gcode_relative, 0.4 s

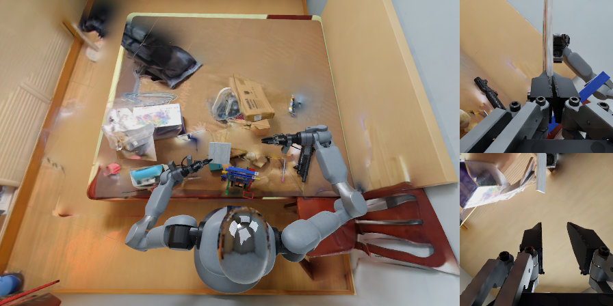R 481 -117 480, -9 98 -17, -73 5 68, 28. L 388 168 359, 40 -87 27, -71 -11 70, 5. Camera 68 44 1454, 32 2 -95, 8 -100 1

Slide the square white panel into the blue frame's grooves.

T1 G91 G1 X-1.1 Y29.4 Z-10.6 A-0.7 B-0.1 C0.8 S27.8
T2 G91 G1 X32.4 Y-91.9 Z30.6 A11.9 B1.4 C-19.5 S0.0
